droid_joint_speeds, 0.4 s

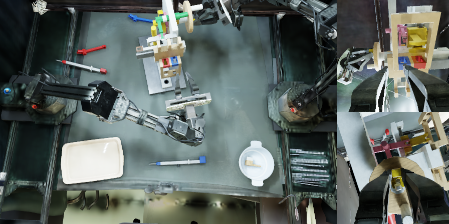R joints -55 7 15 -115 -66 -86, 234 -69 216, -30 80 -52, -95 -19 25, 13. L joints -16 59 -42 79 118 69, 54 -34 167, 97 23 0, -23 97 0, 22. Camera -303 -5 972, 27 2 -96, 4 -100 -1

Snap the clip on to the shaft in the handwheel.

[0.00, -0.01, 0.01, 0.00, 0.00, -0.01, 1.00, 0.00, 0.00, 0.00, 0.00, 0.00, 0.00, 0.66]
